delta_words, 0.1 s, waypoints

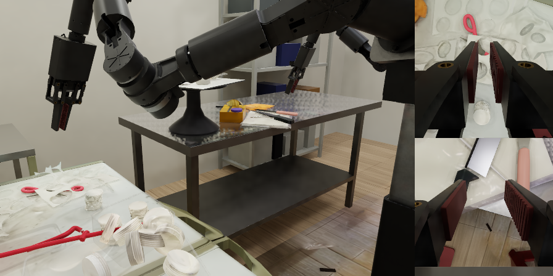R 394 239 1570, -28 94 21, 59 -1 81, 41. L -382 207 820, -32 95 2, 51 16 85, 12. Camera 394, 0 29 96, 100 1 0

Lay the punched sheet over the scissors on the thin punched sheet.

R right 0 tipaway 0 open 1 L right 66 down 85 away 54 tipaway 5 cw 1 tipright 3 open 17
